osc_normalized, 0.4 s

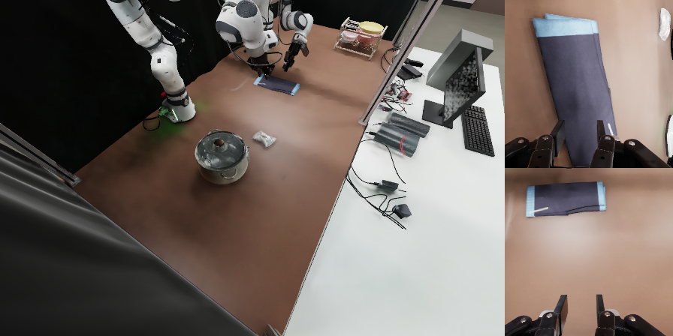R 440 -315 305, 0 42 -91, 100 2 1, 35. L 362 164 79, -4 -76 -65, -13 -64 75, 40. Camera 872 -1143 881, -28 47 -83, 86 52 0

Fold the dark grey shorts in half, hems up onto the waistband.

[0.000, 0.000, 0.000, 0.000, 0.000, 0.000, 0.22, 0.162, -0.082, 0.092, 0.251, -0.214, -0.442, 0.10]
